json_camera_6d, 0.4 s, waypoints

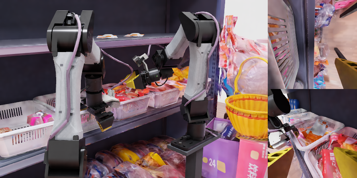R -25 -28 1099, -96 27 -10, -16 -23 96, 80. L -141 125 965, -2 90 43, 68 33 -66, 94. Camera 412, 0 -97 -25
{"right": {"position": [-0.025, -0.028, 1.099], "rotation": [-0.235, -0.937, -0.260, -0.165, -0.225, 0.960], "gripper": 0.080}, "left": {"position": [-0.141, 0.125, 0.965], "rotation": [0.733, -0.284, 0.618, 0.680, 0.329, -0.655], "gripper": 0.094}}

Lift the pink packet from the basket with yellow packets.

{"right": {"position": [-0.025, -0.028, 1.099], "rotation": [-0.234, -0.937, -0.261, -0.166, -0.226, 0.960], "gripper": 0.080}, "left": {"position": [-0.145, 0.119, 0.970], "rotation": [0.735, -0.287, 0.614, 0.677, 0.350, -0.647], "gripper": 0.094}}
